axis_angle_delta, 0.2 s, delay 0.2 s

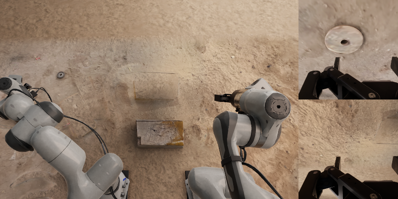R 349 -315 405, 48 -1 -87, 2 100 0, 87. L 531 903 65, 25 40 -89, -77 64 7, 88. Camera 0 10 1162, 41 3 -91, 1 -100 -3

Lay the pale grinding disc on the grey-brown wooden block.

right gripper: 8.8
left position: 3.6 -0.2 -0.9; rotation: -0.71 -0.63 -0.32 4.2; gripper: 8.8
